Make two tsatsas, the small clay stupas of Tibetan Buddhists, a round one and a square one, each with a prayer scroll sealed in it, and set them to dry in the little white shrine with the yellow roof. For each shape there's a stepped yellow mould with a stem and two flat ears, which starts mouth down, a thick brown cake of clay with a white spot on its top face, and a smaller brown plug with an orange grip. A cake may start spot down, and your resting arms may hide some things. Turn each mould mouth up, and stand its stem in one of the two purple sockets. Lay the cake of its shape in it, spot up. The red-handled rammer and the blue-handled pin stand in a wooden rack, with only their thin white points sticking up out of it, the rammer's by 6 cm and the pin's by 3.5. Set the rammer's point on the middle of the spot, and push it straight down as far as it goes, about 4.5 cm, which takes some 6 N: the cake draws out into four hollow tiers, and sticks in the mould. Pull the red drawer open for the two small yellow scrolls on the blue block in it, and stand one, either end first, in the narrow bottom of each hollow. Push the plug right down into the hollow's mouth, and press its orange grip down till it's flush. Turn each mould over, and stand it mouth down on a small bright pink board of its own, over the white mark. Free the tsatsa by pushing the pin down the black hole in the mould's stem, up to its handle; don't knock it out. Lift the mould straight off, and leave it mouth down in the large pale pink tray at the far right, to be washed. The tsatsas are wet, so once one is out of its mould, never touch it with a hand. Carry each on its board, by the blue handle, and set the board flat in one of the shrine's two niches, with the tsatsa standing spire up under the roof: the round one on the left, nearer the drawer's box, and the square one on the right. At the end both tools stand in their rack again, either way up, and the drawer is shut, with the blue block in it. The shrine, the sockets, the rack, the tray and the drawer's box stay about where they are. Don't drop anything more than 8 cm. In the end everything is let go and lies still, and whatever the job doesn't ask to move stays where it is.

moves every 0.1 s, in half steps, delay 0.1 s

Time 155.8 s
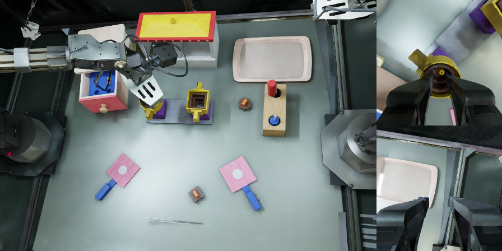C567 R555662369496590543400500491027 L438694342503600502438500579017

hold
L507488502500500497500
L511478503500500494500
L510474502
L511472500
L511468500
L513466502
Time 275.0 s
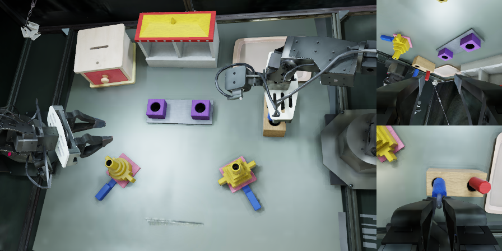C567 R518678325485599504492503400006 L424664311566571524545487412044

R438462485519494568495 L514508514559550504500
R431464483517494570495 L517508517559548504500
R421464482514494572495 L520510517561546505500
R414464477511492572495 L521508519564544505500
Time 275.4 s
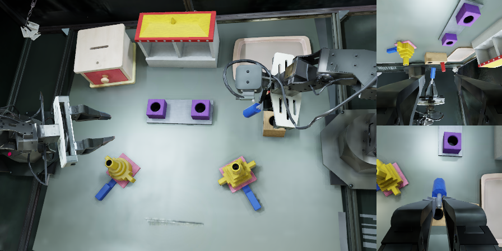C567 R507672323446583514492511401006 L427662313574562525516521403044

R400466474509492572495 L531512515558538508500
R390466473504492574495 L541516511552534508500
R380468468502492574495 L555518505532520508500
R373472467497492572495 L566512500515508505500
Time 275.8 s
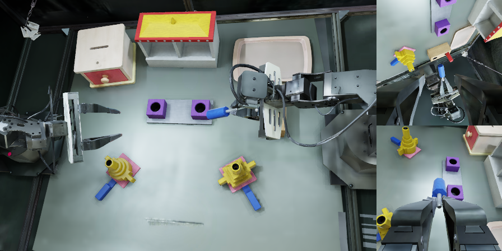C567 R488667319415551513491510401006 L434663314578557527495548412044

R372474465493492573495 L548508498506502503500
R375476465493494573495 L524506499
R406478471492494564495 L510506499
R431480475492494552495 L507506502
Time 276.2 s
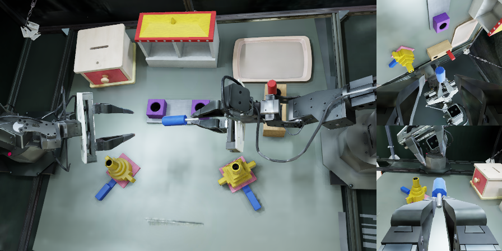C567 R468665314401514508492503400006 L439663314578557527495549413044

R461478485494496534495 L504506501
R479478490498498518495 L504504501
R489480491500498508495
R490480490500498506495
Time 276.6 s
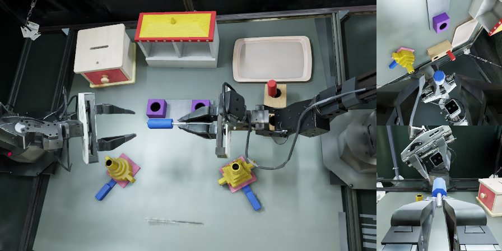C567 R464665313400502508492499400006 L440664314577557528494550413044

R492482491500498506495
R492480491500496506495
R496488493
R497492497
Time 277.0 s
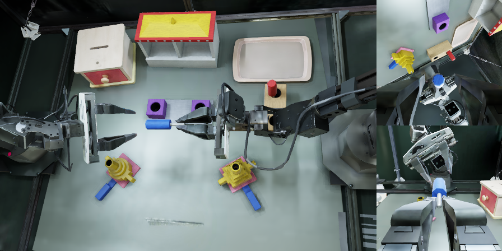C567 R463664312400501506494499400006 L440664314577557528494550414044

R497492500
R500496500
hold
hold
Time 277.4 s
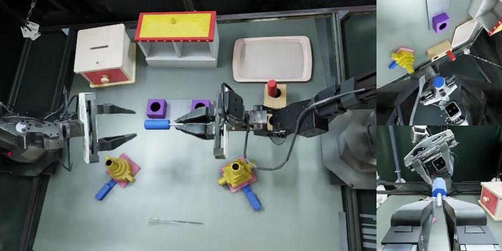C567 R463663312400500506494499400006 L440664314577557528494550414044

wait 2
L506500497
L513502493497498500500
L526502495
L534500495
L528498498
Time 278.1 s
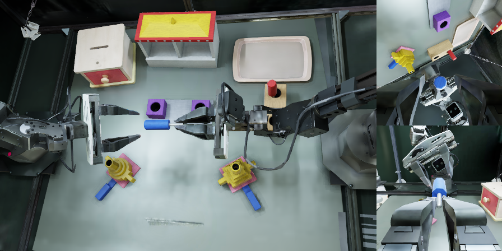C567 R463663312400500506494499400006 L443664313577558528494550413044

L526498498
L523498498
L520498498
L518498499
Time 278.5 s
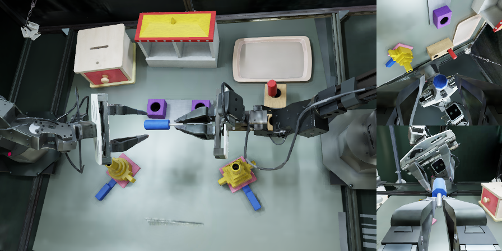C567 R463663312400500506494499400006 L448664313577558528495549413044

L517498497
L517498497
L514498497
L509498497
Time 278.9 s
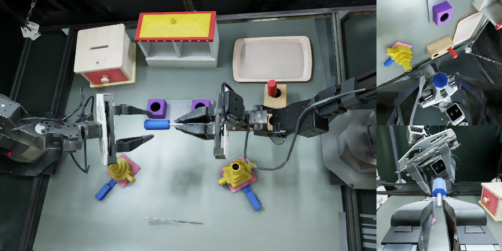C567 R463663312400500506494499400006 L450664313577558528495549413044

L504498499
hold
hold
L500498500500500500467
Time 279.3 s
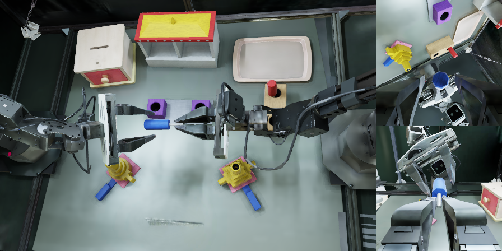C567 R463663312400500506494499400006 L451664313577558528494549413044

L500498500500500500467
L500498500499500499479
L499498499499500499489
L499498499500500500489
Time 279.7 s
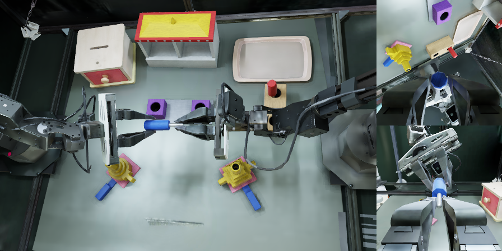C567 R463663312400500506494499400006 L451664313577558528494549413023

L500498500500500500489
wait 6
R500500500500502500518
R500498500501502501518
R499500499500500500513
R500502494
R500504494
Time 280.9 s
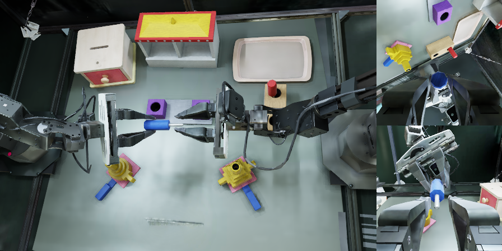C567 R463662312400499507493499400023 L451664313577558528495549413023

R499502496
hold
R524500496 L482498501
R547500497 L463500499
R559502495 L455504502490494498490
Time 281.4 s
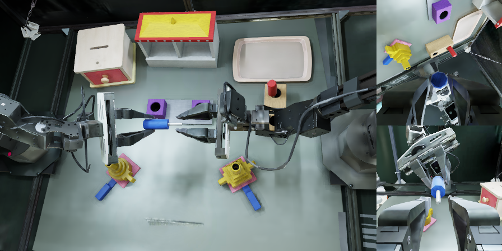C567 R466662312400500507493499400023 L449662313578557528495549413023

R562504495 L458510496480488500490
R543504495 L465508495462478498490
R520506498 L468508492449470499490
R507506499 L468510490441466499490
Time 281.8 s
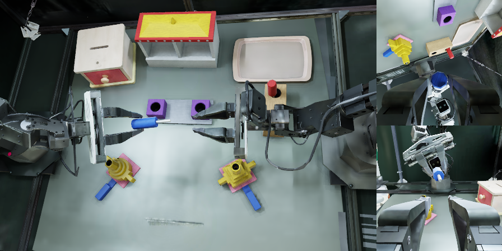C567 R473662311400499507493499400023 L444661312576559525508530405023

R504508501 L466508485438464499490
R503506500 L468506484435462499490
R503506500 L469506482435462499490
R503504500 L469508482435460502490
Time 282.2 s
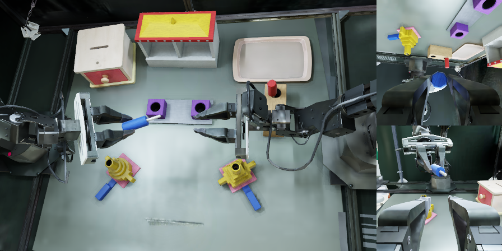C567 R474662311400499507493499400023 L439660310573566518531491405023

R503504500 L469506482435460502490
L469506482436458503490
L471506484436458506490
L471506484436458506490
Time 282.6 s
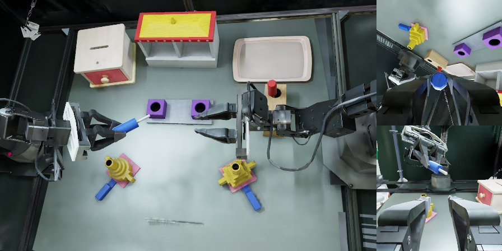C567 R474663311400500507493499400023 L433660307569572509553459426023

L472502485435456507490
L473502487435456507490
L473504487435454510490
L472506485436454512490
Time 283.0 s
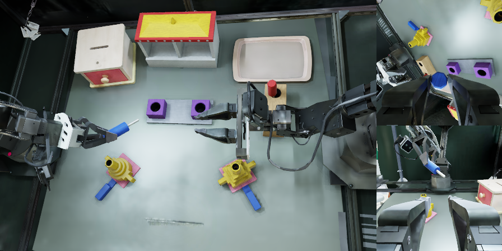C567 R474663311400500507493499400023 L428659305565576498570439463023

L472508485438454513490
L473510487436454514490
L472514485436454517490
L472518488437454519490
